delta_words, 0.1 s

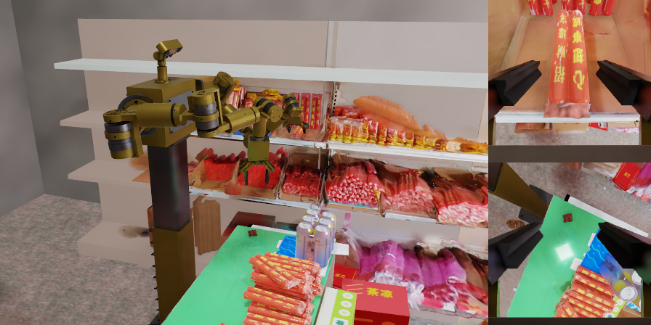R 52 708 1682, -2 96 26, 100 0 8, 76. L 312 695 2435, 21 67 71, 96 -1 -28, 77. Camera 984, 0 34 94, 100 0 0

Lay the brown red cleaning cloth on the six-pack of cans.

R left 2 down 3 tipaway 0 open 1 L left 2 up 25 near 8 tipaway 0 open 1
